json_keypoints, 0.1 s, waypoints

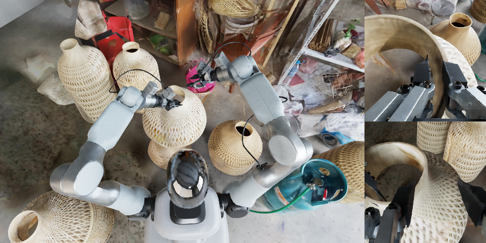R 556 -34 935, 34 70 -63, 90 -43 0, 49. L 472 13 862, 32 -70 -64, -91 -41 0, 12. Camera -82 18 1651, 49 -1 -87, -3 -100 -1
{"right": {"points": [515.8, -118.6, 1010.4, 524.7, -19.1, 935.4, 587.3, -49.0, 935.3]}, "left": {"points": [434.1, 97.0, 938.3, 457.4, 6.3, 861.6, 486.9, 19.5, 861.8]}}

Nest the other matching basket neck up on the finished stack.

{"right": {"points": [492.5, -176.5, 999.5, 508.6, -77.0, 925.4, 569.7, -112.3, 924.9]}, "left": {"points": [433.4, 126.3, 944.6, 468.7, 40.9, 867.3, 486.2, 50.6, 867.2]}}
